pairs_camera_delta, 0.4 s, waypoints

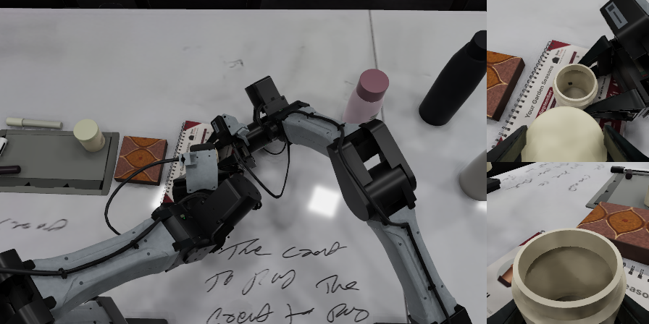R -76 -1 949, -88 46 5, -41 -82 41, 49. L -78 27 847, -12 -47 87, 99 -14 6, 51. Camera 900, -1 -42 -91

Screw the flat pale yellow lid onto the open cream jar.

R: grip=-42 | L: position x=+5 y=-23 z=+9 rotation rx=+5.6 ry=+0.7 rz=+0.0 grip=-5
